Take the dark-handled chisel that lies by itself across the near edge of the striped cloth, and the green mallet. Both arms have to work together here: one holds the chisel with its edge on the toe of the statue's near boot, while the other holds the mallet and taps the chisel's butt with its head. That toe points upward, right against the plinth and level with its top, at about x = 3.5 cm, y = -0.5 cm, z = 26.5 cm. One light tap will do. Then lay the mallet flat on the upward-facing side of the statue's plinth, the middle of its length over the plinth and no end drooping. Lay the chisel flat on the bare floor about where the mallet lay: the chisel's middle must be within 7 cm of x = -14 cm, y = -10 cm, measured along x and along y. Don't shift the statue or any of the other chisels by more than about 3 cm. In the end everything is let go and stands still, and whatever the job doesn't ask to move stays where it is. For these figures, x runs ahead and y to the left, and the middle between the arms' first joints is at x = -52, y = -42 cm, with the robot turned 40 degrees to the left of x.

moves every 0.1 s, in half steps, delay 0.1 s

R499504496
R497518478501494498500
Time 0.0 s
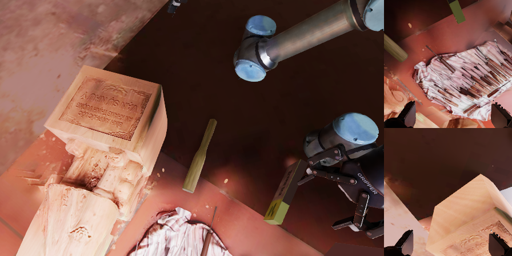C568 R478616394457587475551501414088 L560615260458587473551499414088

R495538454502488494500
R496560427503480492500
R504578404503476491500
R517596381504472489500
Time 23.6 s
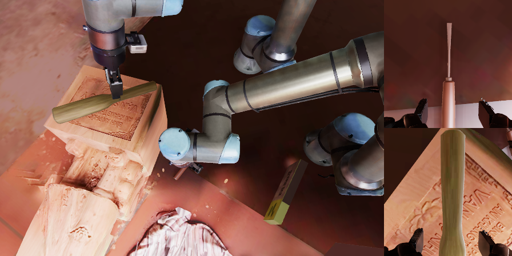C568 R443640341478597486538495407068 L498704303508599510580499440065

R506394532500500500519 L506396477499500502522
R503416527500500500507 L505418480500500500510
R503458516500500500506 L503458491499500502507
R502478507 L499478496
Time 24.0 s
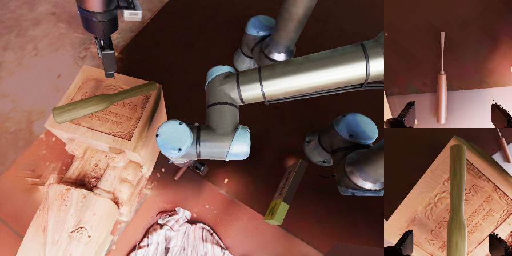C568 R444621347479597486538495408087 L499685299508599510580500440088

hold
hold
hold
hold
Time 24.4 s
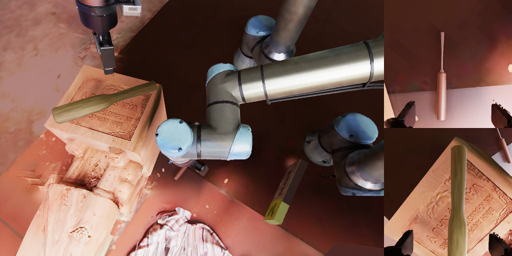C568 R444621347479597486538495408087 L499685299507599510580500440088

hold
hold
hold
hold
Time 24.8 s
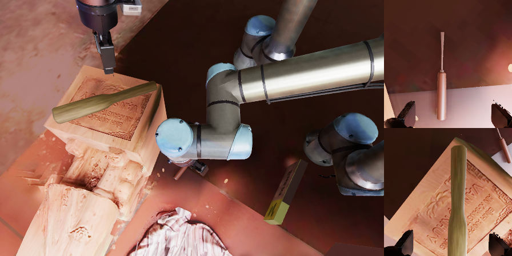C568 R444621347479597486538495408087 L499685299507599509580500440088

hold
hold
hold
hold
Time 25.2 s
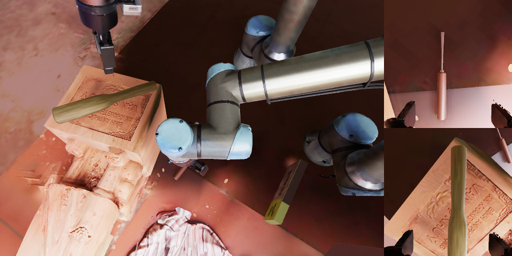C568 R444621347479597486538495408087 L499685299507599509580500440088

hold
hold
hold
hold
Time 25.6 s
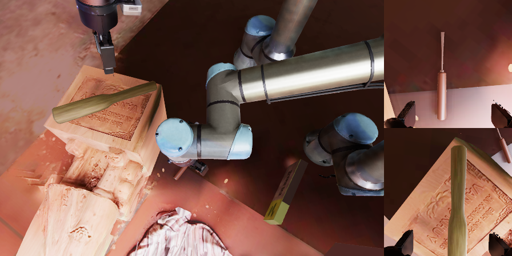C568 R444621347479597486538495408087 L499685299507599509580500440088

done
